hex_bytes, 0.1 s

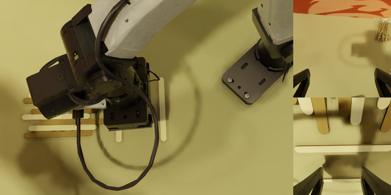R -17 718 230, 20 98 1, -3 0 100, 55. L -455 428 69, -33 88 34, 71 -1 70, 98. Camera 737, 0 94 33, 100 0 0

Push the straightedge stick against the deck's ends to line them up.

8068018008008008006DF800800800800800800000
